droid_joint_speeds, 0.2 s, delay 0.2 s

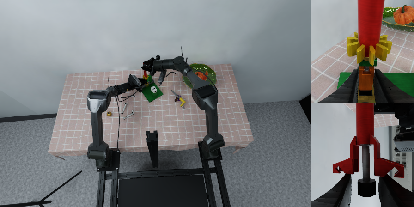R joints 17 123 -101 79 49 83, 488 32 222, 34 88 -34, -93 36 0, 31. L joints -8 135 -74 65 -58 -34, 482 46 74, 47 -84 -28, -87 -49 1, 16. Camera -187 8 1011, 46 -2 -89, -8 -100 -2

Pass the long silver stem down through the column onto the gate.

[0.01, 0.01, -0.02, 0.00, -0.01, 0.00, 0.68, -0.01, 0.07, -0.01, -0.05, -0.02, 0.08, 0.86]
